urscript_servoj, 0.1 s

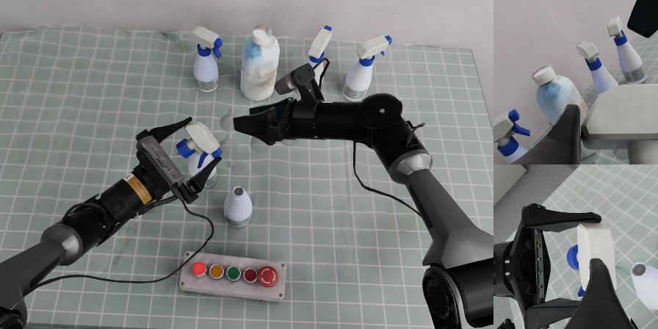R joints 14 100 -82 72 58 -55, 380 -10 258, 22 90 -37, 69 -41 -60, 55. L joints -19 86 -36 37 -52 3, 355 71 217, 71 -70 -5, -64 -62 -44, 74. Camera -2 3 861, 44 -2 -90, 2 -100 3
servoj([0.2417, 1.7371, -1.4279, 1.2603, 1.0121, -0.9602]) # right
rq_move(115) # right
servoj([-0.3281, 1.5056, -0.6238, 0.6431, -0.9001, 0.0495]) # left
rq_move(65) # left

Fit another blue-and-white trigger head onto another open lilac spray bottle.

servoj([0.2366, 1.7640, -1.4383, 1.3117, 1.1005, -0.9956]) # right
rq_move(118) # right
servoj([-0.3500, 1.5333, -0.6568, 0.6017, -0.9894, 0.0282]) # left
rq_move(93) # left
